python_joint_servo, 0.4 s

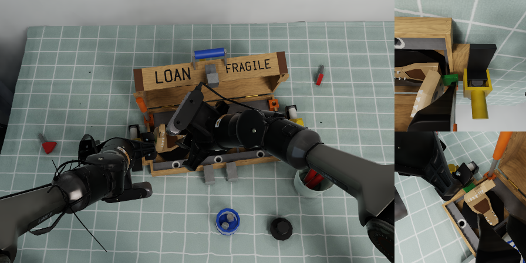R joints 44 104 -63 43 21 -62, 304 45 93, 27 59 -76, 90 -43 -1, 28. L joints -38 92 -36 65 25 76, 304 179 52, 56 7 -83, -12 99 1, 94. Camera 3 0 849, 38 3 -93, 0 -100 -3
right.servo_j([0.775, 1.815, -1.100, 0.752, 0.362, -1.082])
right.gripper.move(0.028)
left.servo_j([-0.659, 1.612, -0.629, 1.126, 0.441, 1.326])
left.gripper.move(0.094)

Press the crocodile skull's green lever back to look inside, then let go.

left.servo_j([-0.657, 1.615, -0.621, 1.158, 0.435, 1.292])
left.gripper.move(0.095)
